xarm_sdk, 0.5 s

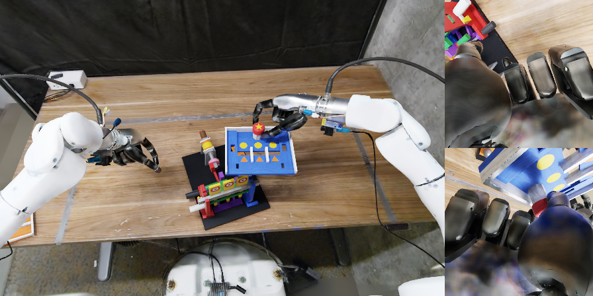R 485 -110 273, -20 67 -71, -96 -28 1, 31, tips -18 -146 239, -18 -186 240, 3 -143 142, 23 -147 143, 40 -148 124. L 445 182 189, -41 -43 -80, 80 25 -54, 39, tips -46 142 233, -45 191 233, -19 151 138, 1 153 133, 18 163 120. Camera 34 36 875, 55 -5 -83, -10 -100 0
right.set_servo_cartesian([484.8, -110.3, 273.3, 179.1, 44.5, -74.3])
right.set_gripper_position(276)
right.move_thumb(-18.4, -145.7, 238.9)
right.move_index(-18.1, -186.3, 240.5)
right.move_middle(2.9, -143.3, 141.8)
right.move_ring(22.9, -146.8, 142.8)
right.move_little(39.9, -148.3, 124.4)
left.set_servo_cartesian([445.5, 182.4, 189.2, -146.1, 14.2, 116.8])
left.set_gripper_position(356)
left.move_thumb(-45.9, 142.3, 233.1)
left.move_index(-45.2, 190.8, 232.9)
left.move_middle(-19.4, 150.6, 138.2)
left.move_ring(1.2, 152.5, 133.1)
left.move_little(17.9, 163.5, 120.4)

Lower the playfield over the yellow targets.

right.set_servo_cartesian([456.3, -47.9, 268.8, 179.2, 44.8, -62.7])
right.set_gripper_position(0)
right.move_thumb(-18.6, -145.4, 239.0)
right.move_middle(2.8, -143.4, 141.7)
right.move_ring(22.9, -146.8, 142.9)
left.set_servo_cartesian([445.2, 182.2, 189.3, -146.1, 14.2, 116.8])
left.set_gripper_position(375)
left.move_thumb(-45.8, 142.7, 233.0)
left.move_index(-45.0, 190.2, 232.8)
left.move_middle(-19.3, 150.6, 138.4)
